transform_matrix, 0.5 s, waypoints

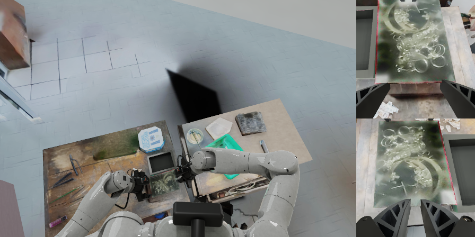R 294 45 59, -13 48 -87, 96 27 0, 13. L 241 197 56, 13 -46 -88, -96 -28 0, 79. Camera -2 55 1241, 48 1 -88, 5 -100 2
right matrix: -0.231 0.964 -0.134 0.294 0.836 0.267 0.479 0.045 0.498 -0.001 -0.867 0.059; gripper: 0.013
left matrix: 0.248 -0.959 0.135 0.241 -0.840 -0.282 -0.463 0.197 0.482 0.002 -0.876 0.056; gripper: 0.079

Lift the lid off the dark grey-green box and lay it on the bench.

right matrix: -0.236 0.961 -0.142 0.264 0.830 0.276 0.485 0.041 0.505 -0.004 -0.863 0.049; gripper: 0.012
left matrix: 0.238 -0.962 0.134 0.213 -0.834 -0.273 -0.480 0.185 0.499 0.002 -0.867 0.049; gripper: 0.078
